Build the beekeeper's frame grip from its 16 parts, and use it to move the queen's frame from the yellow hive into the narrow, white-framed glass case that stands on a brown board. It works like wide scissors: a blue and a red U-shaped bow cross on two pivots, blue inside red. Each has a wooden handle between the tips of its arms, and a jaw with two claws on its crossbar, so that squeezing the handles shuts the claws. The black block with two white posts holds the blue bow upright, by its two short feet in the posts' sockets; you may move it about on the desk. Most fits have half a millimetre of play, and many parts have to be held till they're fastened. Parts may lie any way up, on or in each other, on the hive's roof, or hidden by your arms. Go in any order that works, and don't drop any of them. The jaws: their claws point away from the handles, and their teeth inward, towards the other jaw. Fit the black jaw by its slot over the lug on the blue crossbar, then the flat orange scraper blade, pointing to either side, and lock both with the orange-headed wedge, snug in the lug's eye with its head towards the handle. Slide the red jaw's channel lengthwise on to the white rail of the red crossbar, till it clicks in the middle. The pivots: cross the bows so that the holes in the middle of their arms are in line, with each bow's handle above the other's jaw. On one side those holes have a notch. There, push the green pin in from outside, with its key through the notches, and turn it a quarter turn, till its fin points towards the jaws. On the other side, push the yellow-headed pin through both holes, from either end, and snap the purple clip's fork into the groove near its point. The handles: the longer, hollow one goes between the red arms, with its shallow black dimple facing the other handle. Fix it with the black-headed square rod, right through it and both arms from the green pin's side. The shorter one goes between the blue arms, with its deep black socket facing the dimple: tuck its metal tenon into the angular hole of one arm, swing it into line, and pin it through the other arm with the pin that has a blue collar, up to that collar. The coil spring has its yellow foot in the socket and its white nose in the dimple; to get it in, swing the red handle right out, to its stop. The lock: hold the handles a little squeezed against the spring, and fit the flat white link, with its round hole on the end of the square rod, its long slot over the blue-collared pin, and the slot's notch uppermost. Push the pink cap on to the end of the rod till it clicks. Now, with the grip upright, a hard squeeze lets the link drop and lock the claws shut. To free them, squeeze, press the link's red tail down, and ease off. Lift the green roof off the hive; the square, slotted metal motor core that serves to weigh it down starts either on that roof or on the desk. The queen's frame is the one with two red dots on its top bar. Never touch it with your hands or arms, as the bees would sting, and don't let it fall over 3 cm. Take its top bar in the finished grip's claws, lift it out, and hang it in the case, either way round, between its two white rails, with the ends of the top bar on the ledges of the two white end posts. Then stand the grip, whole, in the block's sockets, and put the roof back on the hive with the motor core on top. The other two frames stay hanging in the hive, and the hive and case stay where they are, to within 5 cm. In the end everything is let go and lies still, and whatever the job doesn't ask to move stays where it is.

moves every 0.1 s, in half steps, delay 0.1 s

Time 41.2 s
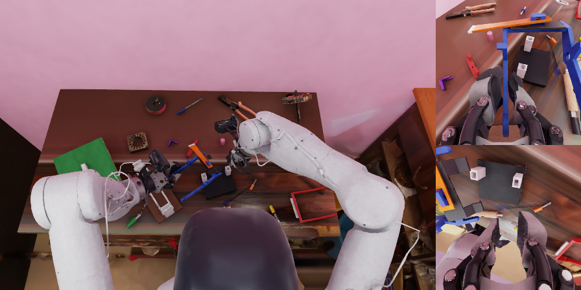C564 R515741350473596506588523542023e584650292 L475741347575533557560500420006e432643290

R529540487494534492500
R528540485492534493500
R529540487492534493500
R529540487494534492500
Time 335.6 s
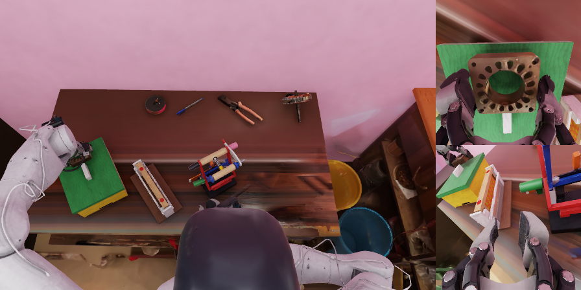C564 R488746319429515569568541561028e613729261 L377750363481593530586501551083e393655272

L500494504
L500496504
L500496504
L500496504
L502496504
L503498501
L503498501
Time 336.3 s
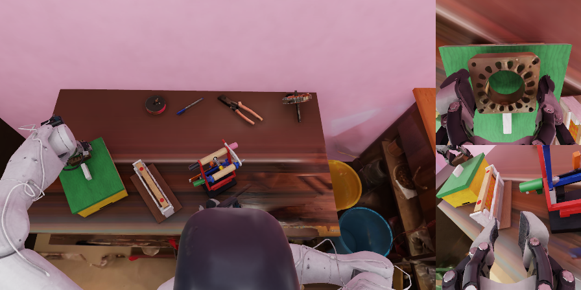C564 R488746319429515569568541561028e613729261 L377750363481593531586501551083e393655272

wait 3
L500506500
L502512499
L501518497499502498490
L503520496
L498516496
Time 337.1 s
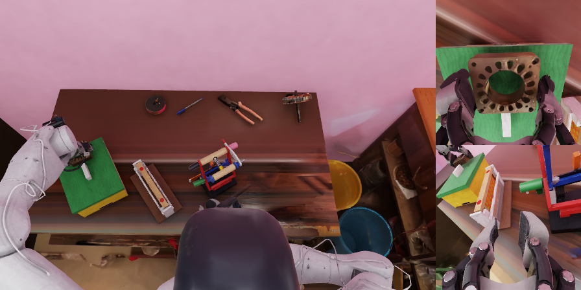C564 R488746319429515569568541561028e613729261 L378752363481593531587501550083e393656273

L499514498
L497514499
L497510499
L497504499
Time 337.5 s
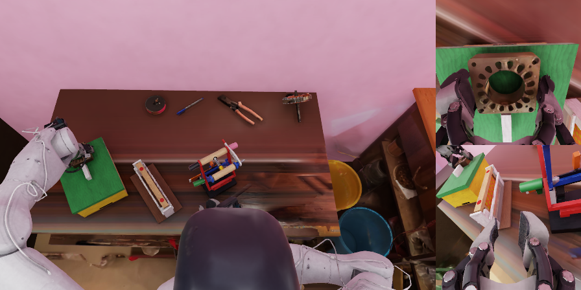C564 R488746319429515569568541561028e613729261 L377754363481593531587501550083e393656273

hold
hold
L500502500500502500520
L500502500500502500520
